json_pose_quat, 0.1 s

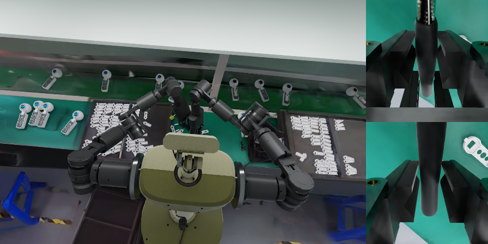R 372 -48 86, -9 -13 -99, 83 -56 0, 20. L 410 8 93, -22 -32 -92, 82 -57 1, 18. Camera -199 12 1249, 48 3 -88, 9 -100 2
{"right": {"position": [0.372, -0.048, 0.086], "rotation": [0.035, 0.881, 0.466, -0.068], "gripper": 0.020}, "left": {"position": [0.410, 0.008, 0.093], "rotation": [0.094, 0.868, 0.455, -0.173], "gripper": 0.018}}

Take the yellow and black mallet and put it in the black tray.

{"right": {"position": [0.371, -0.048, 0.086], "rotation": [0.037, 0.882, 0.465, -0.066], "gripper": 0.045}, "left": {"rotation": [0.094, 0.869, 0.454, -0.174], "gripper": 0.000}}
